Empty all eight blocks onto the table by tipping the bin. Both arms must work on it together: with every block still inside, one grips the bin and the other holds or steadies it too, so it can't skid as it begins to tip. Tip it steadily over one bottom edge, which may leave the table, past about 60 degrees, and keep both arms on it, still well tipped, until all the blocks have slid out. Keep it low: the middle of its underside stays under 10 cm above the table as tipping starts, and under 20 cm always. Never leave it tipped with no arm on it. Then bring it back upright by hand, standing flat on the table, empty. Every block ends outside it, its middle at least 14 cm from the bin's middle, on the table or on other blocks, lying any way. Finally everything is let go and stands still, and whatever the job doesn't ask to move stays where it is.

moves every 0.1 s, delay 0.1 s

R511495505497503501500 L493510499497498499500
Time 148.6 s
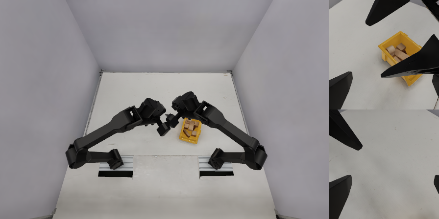C561 R508679349441565548564501577087 L501677338564565541554501416087

R522489510494505501500 L486519497494496498500
R528495516488512504500 L490523501486490496500
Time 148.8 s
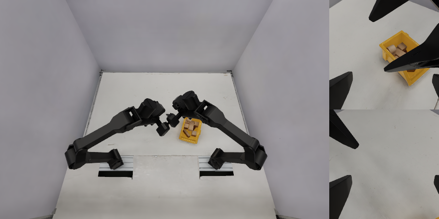C561 R510678350442566547565504576087 L499679338564565541556498417087

R529505518483518505500 L498522504479485495500
R533519522475528508500 L507522511471477493500
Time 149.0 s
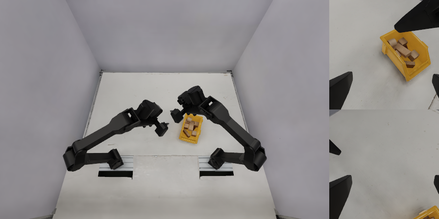C561 R516677354444569546572512568087 L497684339562568539562488422087

R537527524470535510500 L512524516465471492500
R537533521468539511500 L516522519463467491500
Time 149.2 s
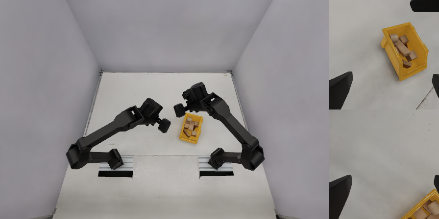C561 R523681358450575544583527548087 L499688341559573535573470439087

R536534517468539512500 L517522520463466492500
R534535512469540512500 L519521521464465493500
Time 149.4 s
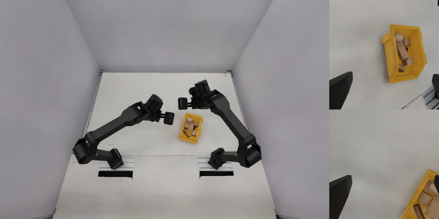C561 R530688363457581540590541515087 L502693345555578530583453468087

R533535510469542512500 L519520522464464494500
R531534506470543512500 L519521523464463495500
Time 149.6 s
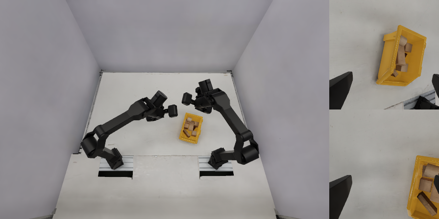C561 R537695365461586533586547480087 L506697349552582524584446502087

R531533503470545512500 L519522523465462496500
R529533500470545512481 L518524523465461498482
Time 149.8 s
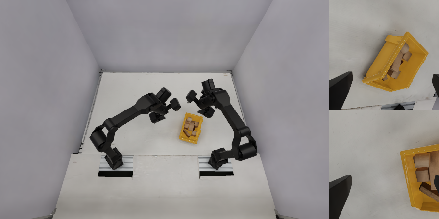C561 R543702366464589527571545445087 L510702354549586517577449537087

R528532498470546512481 L518524523466460499482
R527530495471547512475 L516525522467459500475
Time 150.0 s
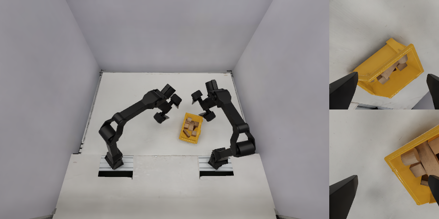C561 R549709366464591519545535418067 L514707359546588510562460568068

R527528493471547511489 L513527522467458501489
R521522492476540509472 L511523518472465502472
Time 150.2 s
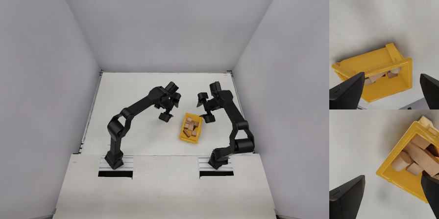C561 R555715365463592512513518403049 L517712363543590503539479590050

R515518493481532508491 L509518515478471502492
R508512495488521505491 L506511510486482502490
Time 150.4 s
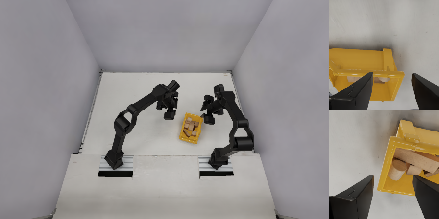C561 R559719363460592508485502401031 L519717367541591497515496599032

R505508497492513503509 L505506506491488501509
R502503499497505501500 L502501503496495500500
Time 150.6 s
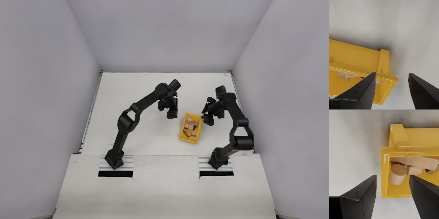C561 R561721362459591506472493404033 L520719369541591494503505600032

hold
hold
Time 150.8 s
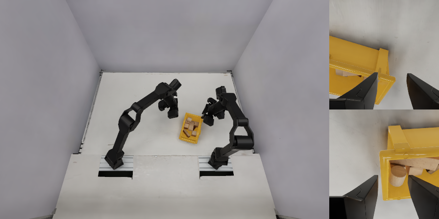C561 R561722362458591505470491405031 L521719369541591493500507600031

hold
hold
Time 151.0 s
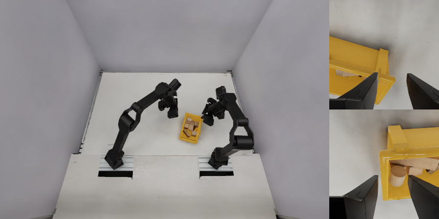C561 R561722362458591505470491405031 L520719369541591493500507600031

R496508505
R493517511500498500500
R489524509
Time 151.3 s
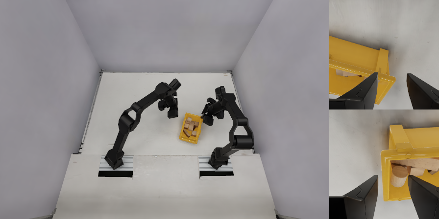C561 R560724363458591505470492405031 L520719369541591493500508600031

R488526506
R491520503
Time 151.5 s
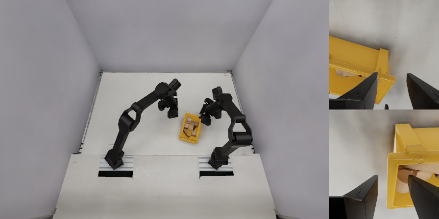C561 R558729365458591504472492404031 L520719369541591493500508600031

R494513501
R498506501500500500469
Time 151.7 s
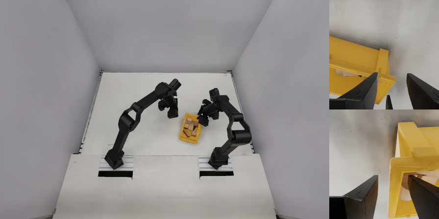C561 R556732365458591504472492404031 L520719369541591493500508600031

R499503500500500500469
R500501500500500500484
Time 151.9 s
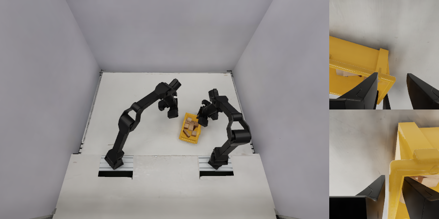C561 R556733365458591504472491404013 L520719369541591493500508600031

R500500500500500500491
R500500500500500500491
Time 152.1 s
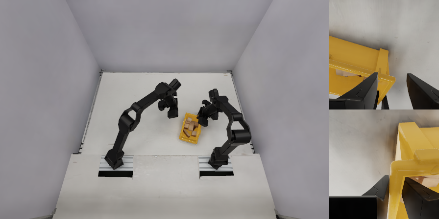C561 R556733365458591504472491405009 L520719369541591493500508600031

R500501500500500500491
hold
R496499501500498500491 L501500499
R491498502500496500491 L500500499
R479498505500491500491
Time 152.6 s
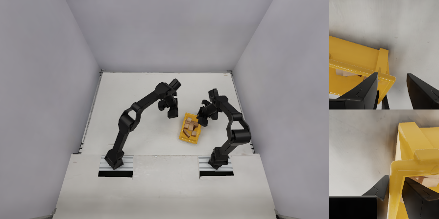C561 R555733366458591504473491404009 L520719369541591493500508600031

R471499506500487500491 L500500499
R466499506500484500491 L501502499
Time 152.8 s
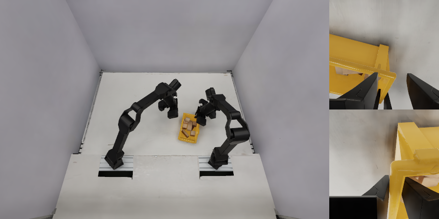C561 R550733366458591500479491403009 L520719369541591493500508600031

R466498506500484500492 L502506498
R474499504500489500492 L505512498
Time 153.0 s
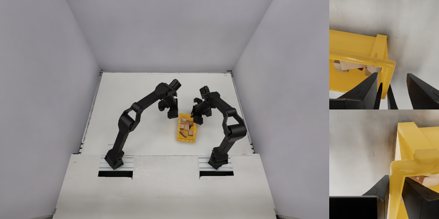C561 R544733368458591496490491401009 L521720369541591493501508600031

R483501503500493500492 L508515499
R494501502 L510519498
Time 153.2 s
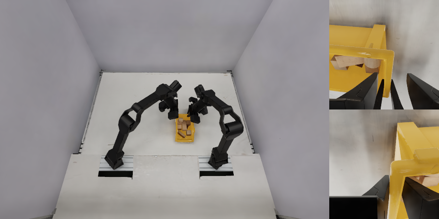C561 R539733368459591492498491400009 L522722369541591493501507600031

R498500501 L510522498
L507518498
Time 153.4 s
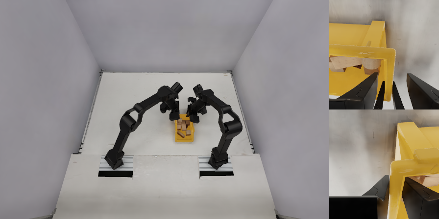C561 R538733368459591492499490400009 L524726368541591493501507600031

L505511499
L502505500500500501469
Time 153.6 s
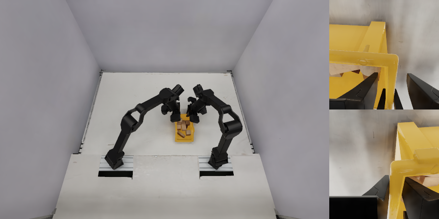C561 R538733368459591492499490400009 L525730368541591493501507600031

L501503500500500501469
L501501500500500500484
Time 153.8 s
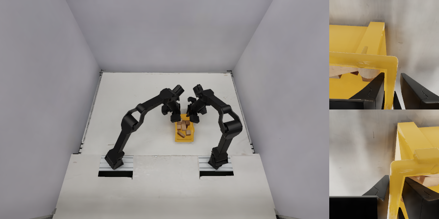C561 R538733368459591492499491400009 L525730368540591493501508600013

L500500500500500500492
L500500500500500500492
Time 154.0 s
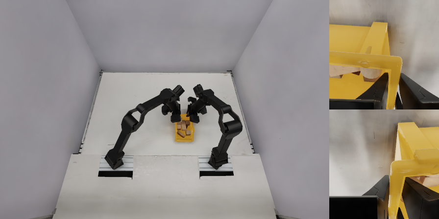C561 R538733369459591492499491400009 L526730367540591492501508600009

L500501500500500500492
R500495499503500500492 L500495499503500500492
R500490498505500500492 L500490497505500500492
R500483495509500500492 L500483495509500500492
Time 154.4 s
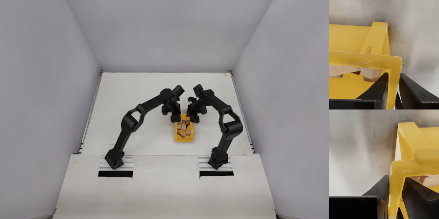C561 R538732368459591494499493400009 L526729367540591494501506600009

R500478492512500500492 L500477492512500500492
R498474494515500500492 L499473494515500499492
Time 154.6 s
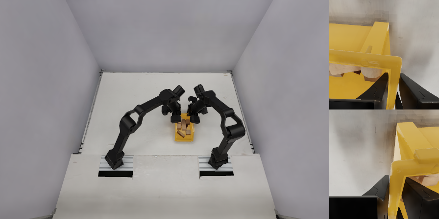C561 R538728367459591500500500400009 L526726366540592500501499600009

R497472499517500500492 L498472497517500499492
R494471512518500500492 L494471511519499500492
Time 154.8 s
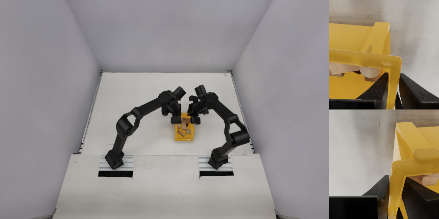C561 R537723367459591510500511401009 L525721365540591510501488599009

R491471523519500500492 L491471523520500500492
R488473536520500500492 L488473536520500500492
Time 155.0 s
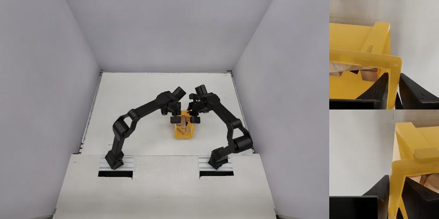C561 R536717370459589522500524403009 L524715368540589522501475597009

R486475544520500500492 L486475543520500499492
R483476550521500500492 L485477549521500499492
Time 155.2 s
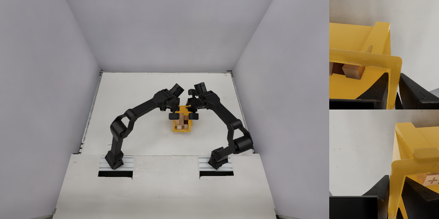C561 R534712378460585534499537407009 L522710376540585534502462593009

R482477553522499500492 L484477552522501500492
R481479554523499500492 L482480553524501500492
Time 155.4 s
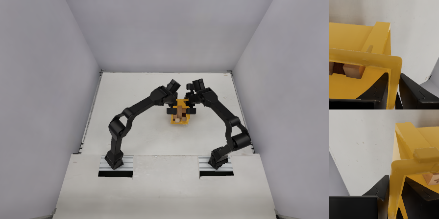C561 R531708388460579547499550414009 L518706386540579546502449586009

R480480554524499500492 L481482553525500499492
R481485551525500500492 L482486550525500499492
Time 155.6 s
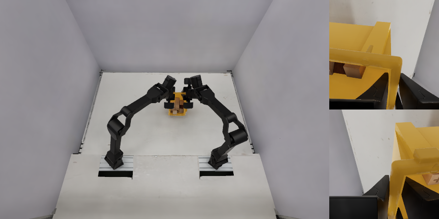C561 R527704399460570558500564423009 L515703397541571558502436577009

R481487547525500500492 L483488547525500500492
R481491542524499500492 L484492542525500500492
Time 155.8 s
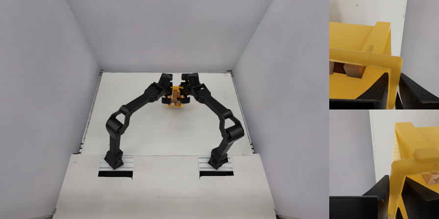C561 R523702410460559570500576435009 L511701407541559569502424565009

R483493538524499500492 L485494538525500500492
R483495534525499499492 L486495533525501500492
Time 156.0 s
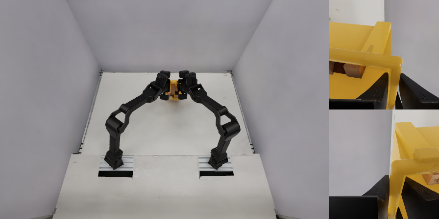C561 R520700418460547579500586449009 L508700416541547578502414551009

R483497531525499499492 L487497530525501500492
R484499527524499500492 L487500527524500499492
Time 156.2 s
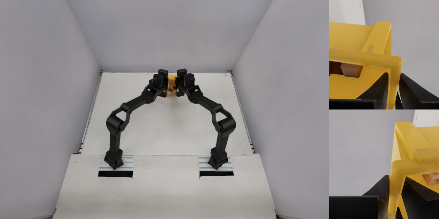C561 R517700425459532586500594465009 L504700423542533585502406535009

R485502525522499500492 L489502525523501499492
R487503519520499499492 L490503519521501500492
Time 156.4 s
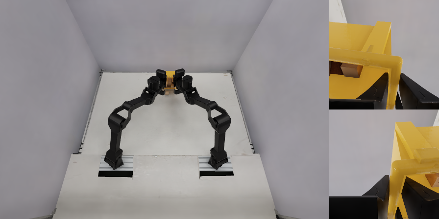C561 R514700431459518589501598480009 L502701428542519589502402520009

R488502514520499500492 L492503514520501500492
R490503508519499500492 L494503508520500500492
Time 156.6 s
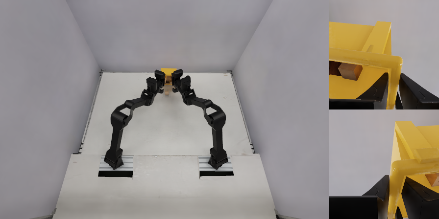C561 R512701435459506591501600494009 L499702432542506590502400505009

R491502504519500499492 L495502504519500500492
R492499499518500499492 L497498499518501500492
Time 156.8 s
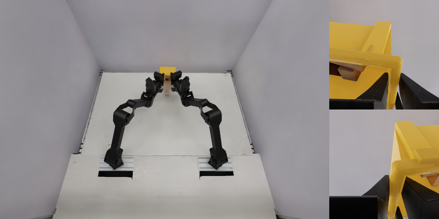C561 R510702436459493591501600508009 L498703434542494590502400492009

R494496496517499500492 L498496496518501500492
R495493494516499500492 L499493494517501500492
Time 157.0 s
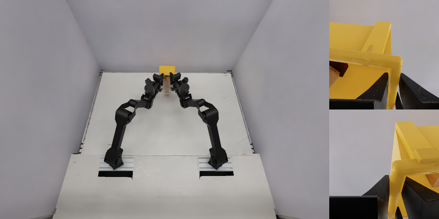C561 R509701436459482589501598520009 L497703434543482589502402480009

R495493493515499499492 L500492492515501500492
R496493492513499499492 L501492492513501500492
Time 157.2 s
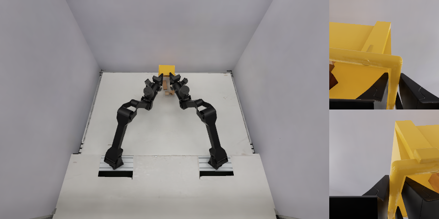C561 R508700435458473587501595530009 L496701433543472586502405469009

R497493492512499499492 L502492491512501500492
R497496493509499500492 L503495492509501500492
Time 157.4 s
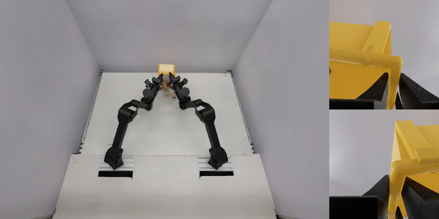C561 R508698434458465584501592539009 L496700432543465583501408461009

R497498494506499500492 L502498493507501500492
R498501497 L503499496503501500492
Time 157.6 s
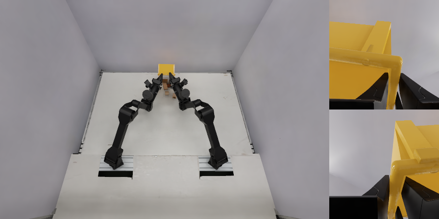C561 R508697432458460581501590544009 L495699431543460581501411455009

R497500498 L503499498
L503499498
